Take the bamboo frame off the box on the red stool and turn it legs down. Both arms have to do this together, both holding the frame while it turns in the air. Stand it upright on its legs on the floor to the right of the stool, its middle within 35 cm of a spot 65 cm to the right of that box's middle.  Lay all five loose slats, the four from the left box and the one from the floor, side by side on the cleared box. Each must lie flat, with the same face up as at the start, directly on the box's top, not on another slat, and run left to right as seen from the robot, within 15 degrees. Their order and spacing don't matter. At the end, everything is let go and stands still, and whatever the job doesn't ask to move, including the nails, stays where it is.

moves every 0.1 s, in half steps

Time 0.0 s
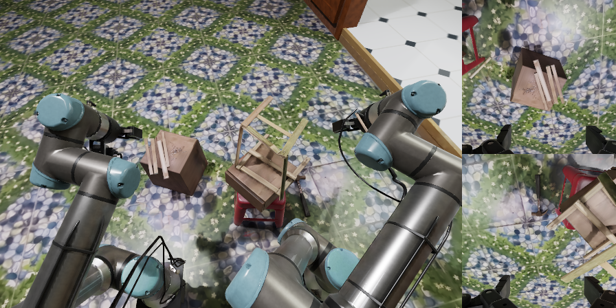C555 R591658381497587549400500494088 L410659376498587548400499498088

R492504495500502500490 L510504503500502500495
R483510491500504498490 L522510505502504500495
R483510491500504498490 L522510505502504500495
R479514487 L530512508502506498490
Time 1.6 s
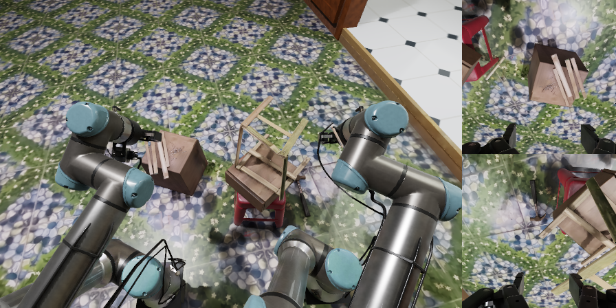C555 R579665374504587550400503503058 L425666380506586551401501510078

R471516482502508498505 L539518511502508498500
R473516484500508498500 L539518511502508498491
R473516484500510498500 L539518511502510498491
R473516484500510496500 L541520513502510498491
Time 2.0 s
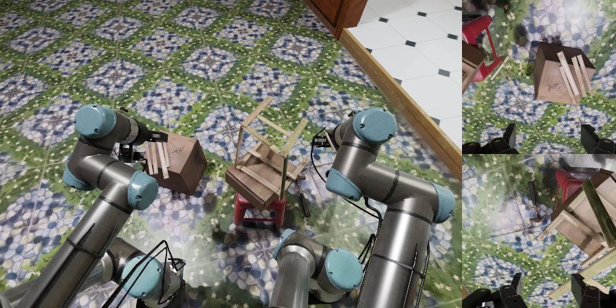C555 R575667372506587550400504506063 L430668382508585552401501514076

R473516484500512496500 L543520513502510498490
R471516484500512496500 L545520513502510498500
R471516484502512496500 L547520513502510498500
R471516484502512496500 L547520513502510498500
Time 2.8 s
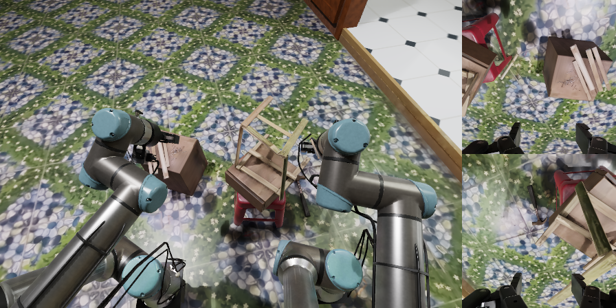C555 R569670368514586550401507515060 L440672384514584553402502522068

R475514486500514494490 L543520513502510498500
R475514486502514494500 L545520513502510498500
R475514486502514494500 L545520513502510498500
R475514486502514494500 L545522513502510498500
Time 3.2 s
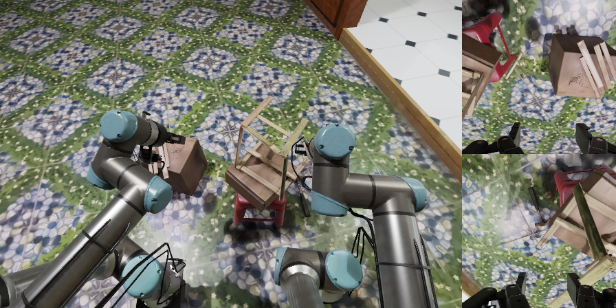C555 R566671367518585549402509520053 L445674386516583553403503525068

R479512489500512496500 L541518511502510498500
R479512489500512496500 L541518511502510498492
R479512489500514496500 L541518511502510498492
R477512486500514496500 L543520511502510498492
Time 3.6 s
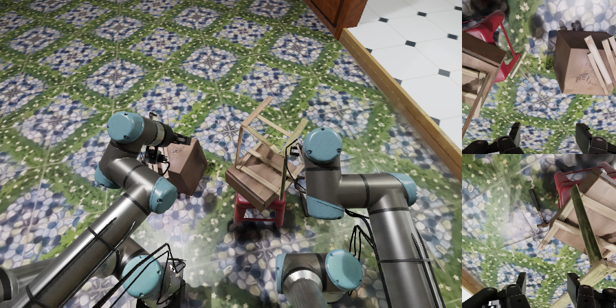C555 R563673365523585548404511526053 L450676387519582553405503530066

R477514486500514494500 L543520511502510498490
R475514486500514494500 L545522511502510498500
R475514486502514494500 L545520511502510498500
R475514486502514494500 L545520513502510498500
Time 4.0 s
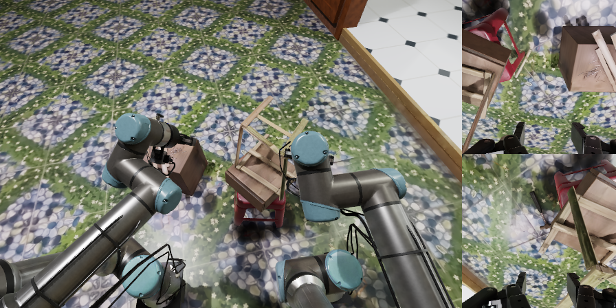C555 R560674363527584547406513532053 L455679389522582553406504533059

R479512487502514494500 L539518511502508500500
R479512487500514494500 L539518511502508500500
R479512487500514494500 L541518511502510498500
R477512486500514494500 L543520511504510498500
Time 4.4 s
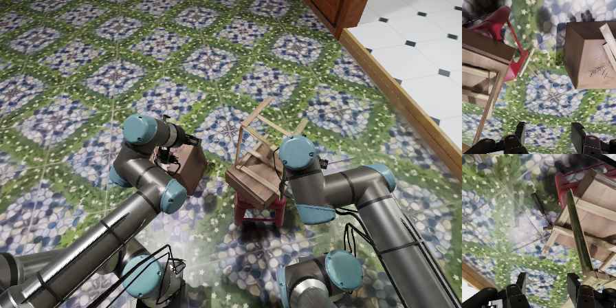C555 R557676362532583546408514537053 L460681390524581553407504537058

R475510486502514494500 L543520511504510498500
R475512486502514494500 L545520511502510498500
R475512486502514494500 L545520511502510498500
R475512486502514494500 L545520513502510498500
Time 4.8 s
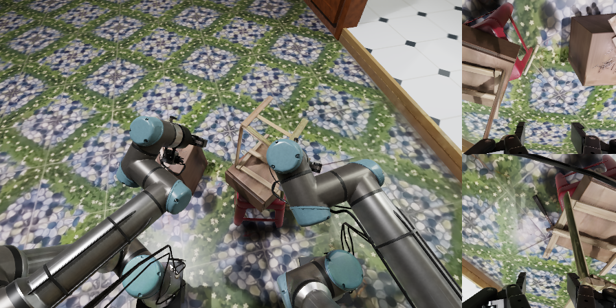C555 R554678360536582545411516543053 L465683391527580553409504541058

R479510489500512496500 L541518511502510498500
R479510491500512496500 L541518511502510498493
R478510493500512496500 L541520511502510498493
R478512493500512496500 L543520511502510498493
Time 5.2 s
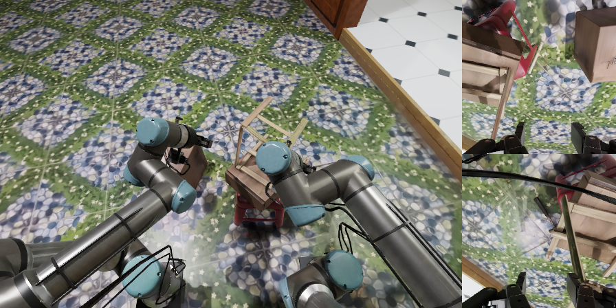C555 R551679359540581543414518547053 L470685393530580553410504544056

R478514493502512496500 L543520511502510498490
R478516493502512494500 L545520511502510498500
R476516492502512494500 L545520511502510498500
R476516494502512494500 L545520511502510498500
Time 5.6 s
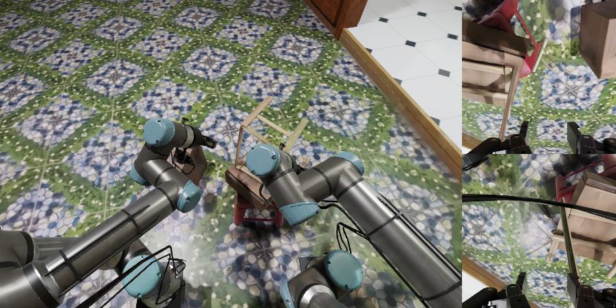C555 R548681358543580541416519551053 L475687394533579552412505548049

R480514495500512496500 L539518511502508500500
R482516499500510496500 L539518511502508500500
R484518503500510496500 L542520509502508500500
R484522505500508496500 L544520509502508498500
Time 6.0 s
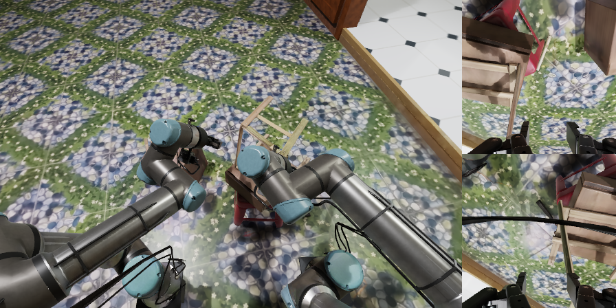C555 R546683357546579539419520555053 L480689396534578552414504551048

R483524509502508496500 L546522509502510498500
R483526509502508498500 L546522509502510498500
R483526509502508498500 L546522509502510498500
R485526509500506498500 L544520509502508498500
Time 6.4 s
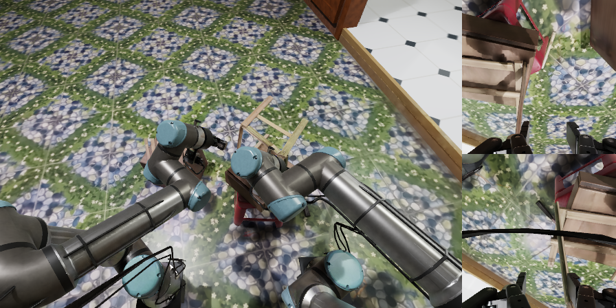C555 R544686358548579538421520558053 L485692397537577551416504554048

R487524509500506498500 L540518509502508498500
R489524511 L536518506502506498500
R491524511 L534516506
R491524513 L532516504502504500500
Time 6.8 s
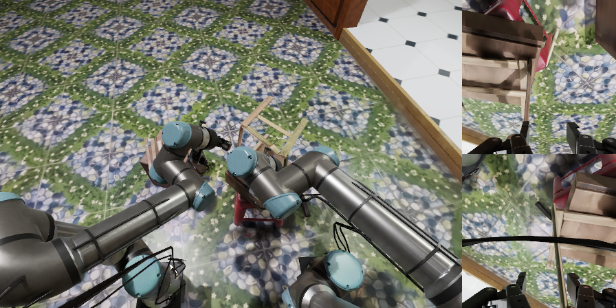C555 R543689359550578537422521559053 L490694398539577551417505556048

R493522514500502498500 L530516504
R493522514 L528514504500504500500
R495520512 L524514504
R495518512 L522512503
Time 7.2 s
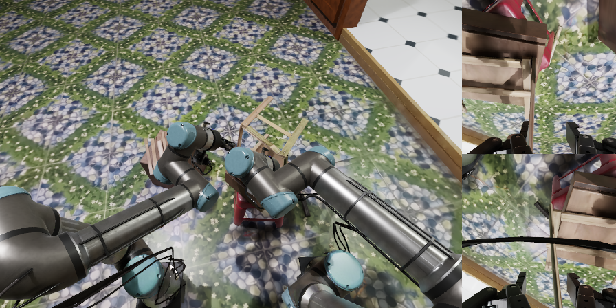C555 R542691361550578537423521560053 L493696398539577551418504557048

R495516510 L522510503500504500500
R495514510500502498500 L520506503
R497514508 L518506503
R497512508 L518504503
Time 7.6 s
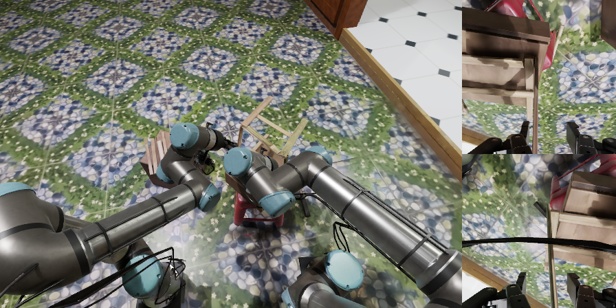C555 R541693362551578537423522560053 L495697398540577550419504558048

R497512508 L516504501
R498508506 L512502501
R498508506 L510502501502502498500
R500508504 L510502501
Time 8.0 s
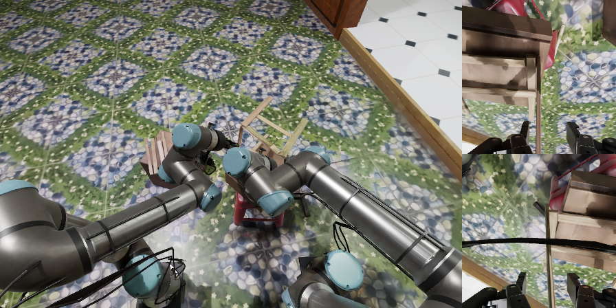C555 R541694363551578536423522561053 L496697398540577550419504559048

R500508504 L510504501
R500508504 L510506501
R500506504 L510506501
R500506506 L508506501
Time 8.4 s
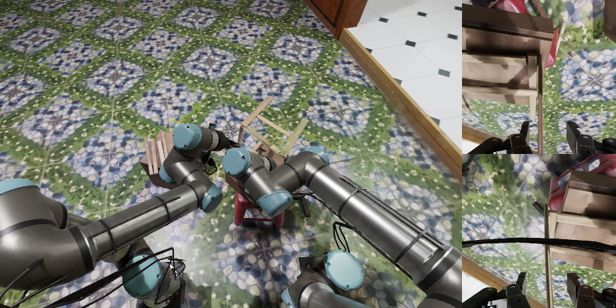C555 R541695363551578536423522561053 L497698399541576550420504559048

R500506506 L508506501
R500506506 L508506499
R500508504 L508506499
R500508504 L508506499
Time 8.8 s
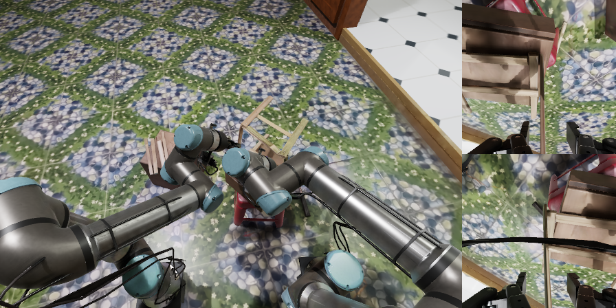C555 R540696364551578536423522561053 L498698399541576550420504559048

R500508504500502500500 L508506501
R500506504 L508504501
R500506504 L506504500
R500504504 L504502500
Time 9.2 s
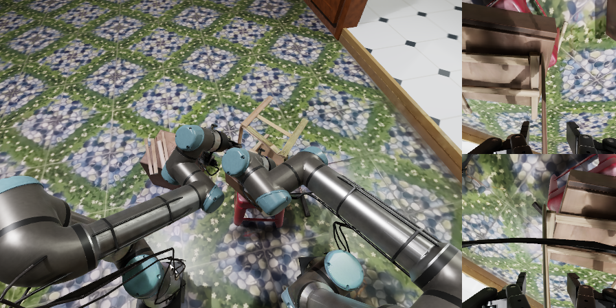C555 R540696364551578536424522561053 L499699399541576550420504559048

hold
hold
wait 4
R506508504500500500483 L506508506500500500487
R512518507500500500483 L511518511500500500487
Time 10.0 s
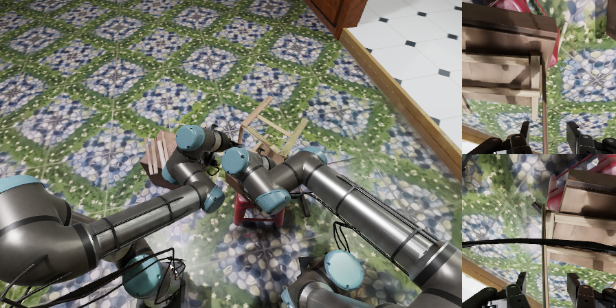C555 R540697365551578536424522561053 L500699399541576550420504559048

R517528511500500500483 L517526517500500500487
R521534513 L519532521
R523538516 L521536523500500500495
R523538516 L521536523
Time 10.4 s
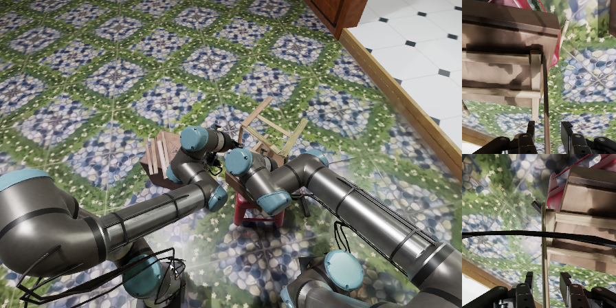C555 R543700366551578536424522561036 L502703401541576550420504559035

R523540516 L520536525
R521536513 L519534523
R521534513500500500494 L517532521500502500495
R519532511500500500494 L515528519500502500495
